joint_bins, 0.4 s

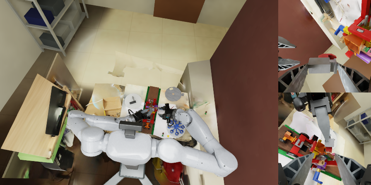R joints 11 10 -29 -130 11 -11 38, 309 -168 233, 34 67 -66, 77 21 61, 38. L joints 45 -46 10 -120 92 30 -16, 332 -104 202, 60 -79 -12, 49 49 -72, 52. Camera -155 -47 1355, 48 3 -88, 10 -99 2

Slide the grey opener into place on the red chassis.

128 130 127 127 128 128 124 119 129 125 128 126 130 129 122 33
